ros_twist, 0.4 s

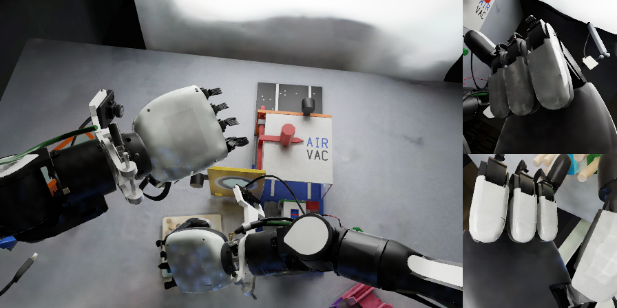R 276 87 48, -17 -4 -98, 31 -95 -2, 29, tips 46 99 68, 50 44 73, 28 75 5, 41 72 -10, 52 72 -28. L 374 111 233, 1 -35 -94, 61 -74 28, 17, tips 36 -93 72, 37 -49 73, 22 -73 10, 36 -72 -4, 50 -71 -18. Camera 163 20 731, 40 9 -91, 21 -98 0

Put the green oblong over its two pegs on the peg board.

right_twist: {linear: {x: -0.025, y: -0.041, z: 0.074}, angular: {x: 0.00, y: 0.00, z: -0.12}}
right_gripper: {position: 0.028}
right_thumb: {thumb_x: 0.000, thumb_y: 0.000, thumb_z: 0.000}
right_index: {index_x: 0.000, index_y: 0.000, index_z: 0.000}
right_middle: {middle_x: 0.000, middle_y: 0.000, middle_z: 0.000}
right_ring: {ring_x: 0.000, ring_y: 0.000, ring_z: 0.000}
right_little: {little_x: 0.000, little_y: 0.000, little_z: 0.000}
left_twist: {linear: {x: -0.003, y: 0.016, z: -0.048}, angular: {x: -0.17, y: 0.55, z: 0.69}}
left_gripper: {position: 0.023}
left_thumb: {thumb_x: 0.000, thumb_y: 0.000, thumb_z: 0.000}
left_index: {index_x: 0.000, index_y: 0.000, index_z: 0.000}
left_middle: {middle_x: 0.000, middle_y: 0.000, middle_z: 0.000}
left_ring: {ring_x: 0.000, ring_y: 0.000, ring_z: 0.000}
left_little: {little_x: 0.000, little_y: 0.000, little_z: 0.000}
